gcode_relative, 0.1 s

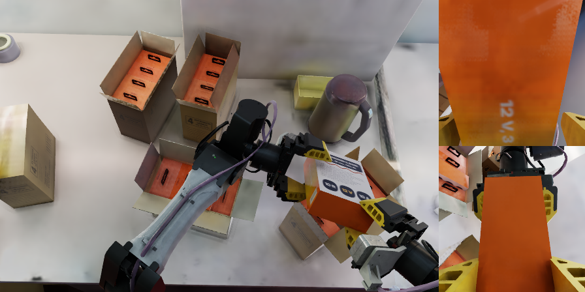R 190 -134 427, 77 56 -30, 51 -26 82, 50. L 290 -84 385, -30 -95 -12, 51 -26 82, 77. Camera -1 129 1022, 48 -3 -87, 0 -100 3

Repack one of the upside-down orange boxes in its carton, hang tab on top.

T1 G91 G1 X-0.3 Y0.3 Z-0.1 A-0.2 B-0.2 C0.1 S30.1
T2 G91 G1 X-2.1 Y-1.7 Z0.0 A0.2 B0.1 C-0.3 S76.1
